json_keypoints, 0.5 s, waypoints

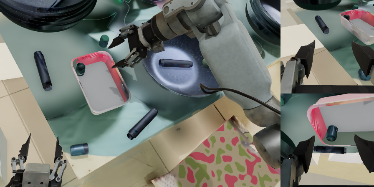R 569 24 99, 9 49 -86, -98 -9 -16, 59. L 336 207 105, 94 -11 -32, -13 -99 -2, 56. Camera 152 197 701, 42 -33 -84, -15 -94 30
{"right": {"points": [558.3, -35.8, 202.5, 608.1, 27.0, 105.0, 530.8, 20.0, 92.6]}, "left": {"points": [222.8, 221.1, 144.0, 330.7, 170.0, 104.3, 340.4, 244.9, 106.1]}}

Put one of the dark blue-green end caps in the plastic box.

{"right": {"points": [545.9, -88.6, 246.7, 595.2, -34.1, 143.9, 539.1, -85.4, 120.5]}, "left": {"points": [374.0, 163.4, 171.1, 460.5, 103.6, 102.4, 480.8, 174.9, 106.1]}}
